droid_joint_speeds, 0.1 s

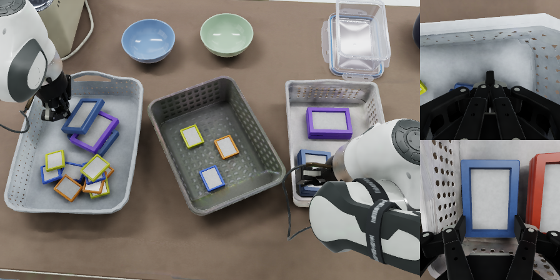R joints 10 -14 21 -162 25 164 7, 378 -199 27, 23 16 -96, 5 -99 -15, 66. L joints -12 6 5 -133 -1 140 -88, 516 387 17, 0 0 -100, 100 -8 0, 0. Camera 11 -2 858, 48 4 -88, 8 -100 -1

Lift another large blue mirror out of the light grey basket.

[0.00, 0.00, 0.00, 0.00, 0.00, 0.00, 0.00, 0.43, -0.02, 0.00, 0.02, 0.00, 0.00, 0.00, 0.00, 1.00]
